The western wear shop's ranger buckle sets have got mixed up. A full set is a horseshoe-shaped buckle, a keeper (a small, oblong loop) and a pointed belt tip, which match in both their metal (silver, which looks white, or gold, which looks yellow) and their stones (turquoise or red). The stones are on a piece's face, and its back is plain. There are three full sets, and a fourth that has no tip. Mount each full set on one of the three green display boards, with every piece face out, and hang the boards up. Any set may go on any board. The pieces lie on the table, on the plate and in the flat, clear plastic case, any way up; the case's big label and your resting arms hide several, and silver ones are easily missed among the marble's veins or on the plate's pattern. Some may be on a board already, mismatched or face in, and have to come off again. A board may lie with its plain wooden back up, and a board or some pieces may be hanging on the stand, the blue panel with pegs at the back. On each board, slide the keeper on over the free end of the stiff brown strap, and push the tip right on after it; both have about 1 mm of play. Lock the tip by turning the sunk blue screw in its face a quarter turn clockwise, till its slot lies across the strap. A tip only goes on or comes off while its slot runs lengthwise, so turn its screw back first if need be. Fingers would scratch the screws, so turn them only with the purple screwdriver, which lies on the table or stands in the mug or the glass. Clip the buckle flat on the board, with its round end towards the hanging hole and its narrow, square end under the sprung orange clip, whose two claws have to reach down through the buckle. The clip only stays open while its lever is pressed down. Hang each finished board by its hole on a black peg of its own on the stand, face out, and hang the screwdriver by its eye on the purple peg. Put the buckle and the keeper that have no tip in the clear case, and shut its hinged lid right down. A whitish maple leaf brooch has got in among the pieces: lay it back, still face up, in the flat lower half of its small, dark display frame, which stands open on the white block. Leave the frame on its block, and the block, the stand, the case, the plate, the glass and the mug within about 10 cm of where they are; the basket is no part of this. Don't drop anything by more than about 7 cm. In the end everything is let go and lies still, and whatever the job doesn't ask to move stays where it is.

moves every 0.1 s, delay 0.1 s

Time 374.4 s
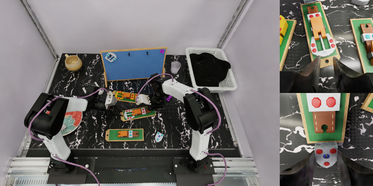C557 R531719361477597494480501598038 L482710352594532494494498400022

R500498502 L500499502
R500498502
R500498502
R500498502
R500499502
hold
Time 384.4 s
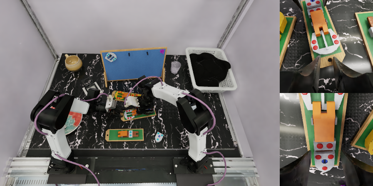C557 R513718359470595496477497597054 L482716353595530496494504400022

R519503501499503494500 L496511495496498504500
R518503500499502494500 L496511494495499504500
R517503499499502494500 L496511494495499504500
R515503499499502495500 L496511494495498504500
R511503498499501496500 L496511495496498504500
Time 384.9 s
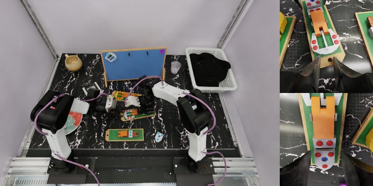C557 R516718359472596496479498598054 L482716353595530496494504400022

R506502497 L496511495496498504500
R503502497 L496511495496498504500
R501502497 L496511494495498504500
R500502498 L495511494495498504500
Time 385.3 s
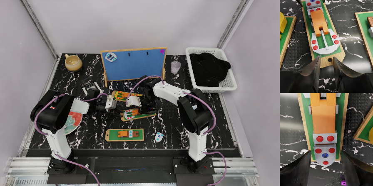C557 R518718359475597496480499598054 L482716353595530496494504400022

R500502498 L495511495495498504500
R499501499 L495511495495498504500
R499501499 L496511494495499504500
L496511494495499504500
